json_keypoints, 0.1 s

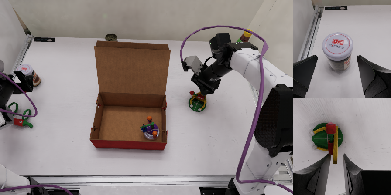R 400 -262 81, 16 25 -95, 88 -47 3, 24. L 450 485 98, 99 1 -13, 1 -100 -1, 79. Camera -1 5 702, 51 -4 -86, -2 -100 4
{"right": {"points": [380.7, -291.3, 195.2, 381.0, -251.2, 80.0, 419.7, -271.9, 81.2]}, "left": {"points": [330.9, 483.0, 113.5, 450.5, 435.1, 97.8, 449.2, 534.3, 98.4]}}

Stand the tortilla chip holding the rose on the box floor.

{"right": {"points": [380.6, -289.8, 191.5, 380.2, -249.8, 76.3, 418.8, -271.2, 77.2]}, "left": {"points": [330.2, 482.6, 112.6, 449.9, 434.6, 96.8, 448.5, 534.0, 97.4]}}
